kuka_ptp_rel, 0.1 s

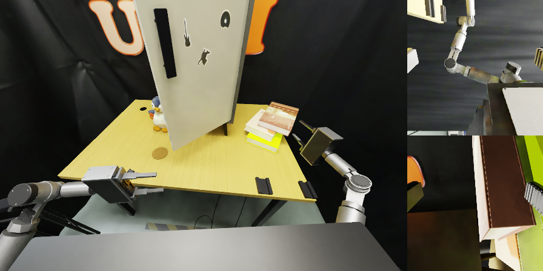R joints 107 -81 -52 -88 67 49 28, 654 -509 132, 99 11 -5, -5 4 -100, 81. L joints -82 -66 94 -133 -105 70 -32, 359 147 177, 4 -100 -1, 0 -1 100, 92. Torso joints 487. Base. Head -2 42. Camera 142 -3 577, 74 -2 -67, -4 -100 -1

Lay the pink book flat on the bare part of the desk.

R: PTP_REL {A1 -0.15, A2 -0.13, A3 0.00, A4 0.33, A5 0.49, A6 -0.25, A7 -0.77}
R: GRIP(79.9)
